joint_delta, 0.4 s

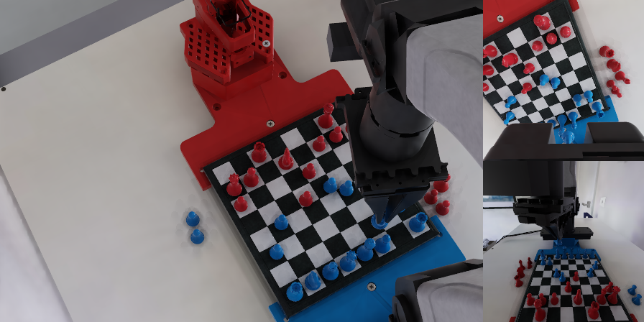R joints -16 71 40 -60 0 9, 125 -28 98, -1 0 -100, -42 -91 0, 5. Camera -13 210 785, 34 -20 -92, -50 -87 0

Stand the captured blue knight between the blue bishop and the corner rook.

R425553417631502293495
